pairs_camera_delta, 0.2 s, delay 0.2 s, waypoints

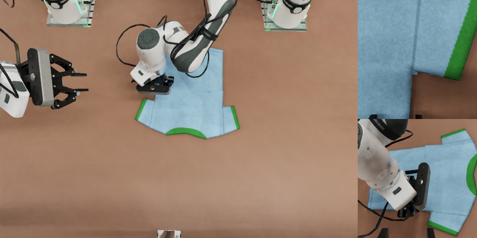R -267 -101 719, 59 -9 80, 9 99 5, 39. L -88 -132 1113, 1 32 95, -100 -7 3, 39. Camera 1040, 0 -32 -95

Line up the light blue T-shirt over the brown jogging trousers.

R: position x=+1 y=+1 z=+0 rotation rx=-0.1 ry=-0.1 rz=+0.0 grip=-1 | L: position x=-9 y=+5 z=+5 rotation rx=-0.6 ry=-0.6 rz=-0.7 grip=-1
